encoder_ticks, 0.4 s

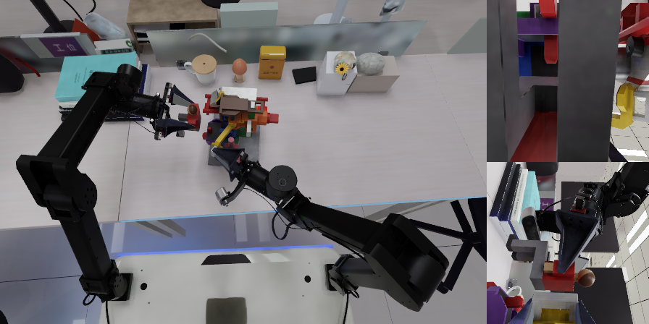R joints 44 88 33 57 -14 -89, 304 18 209, 56 83 1, 1 -2 100, 30. L joints -5 124 113 -71 72 -96, 414 85 216, -9 -95 -31, 100 -10 1, 62. Camera 32 -29 793, 39 -3 -92, -4 -100 1
2552,3053,2428,2696,1892,1036,30,1986,3461,3328,1240,2867,952,62

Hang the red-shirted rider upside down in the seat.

2552,3053,2428,2696,1892,1036,0,1977,3454,3319,1260,2890,923,20
